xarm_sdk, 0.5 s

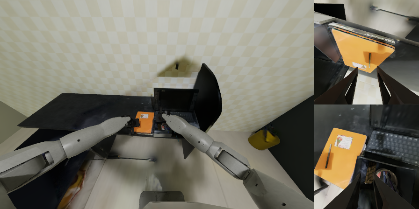R 674 39 146, 49 25 -84, 25 -96 -15, 29. L 613 248 134, 40 -15 -90, -12 97 -22, 47. Base. Camera 156 59 844, 72 0 -70, 0 -100 0
right.set_servo_cartesian([673.7, 39.3, 145.9, -170.1, -31.9, 9.2])
right.set_gripper_position(273)
left.set_servo_cartesian([612.7, 247.6, 134.3, -166.4, 21.9, -167.7])
left.set_gripper_position(446)
base.move(0.0, 0.0, 0.0)

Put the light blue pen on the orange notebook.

right.set_servo_cartesian([646.8, -14.3, 156.2, -173.3, -35.7, 11.0])
right.set_gripper_position(286)
left.set_servo_cartesian([575.6, 286.3, 165.3, -167.3, 22.0, -168.0])
left.set_gripper_position(474)
base.move(-0.1, -0.1, 0.0)
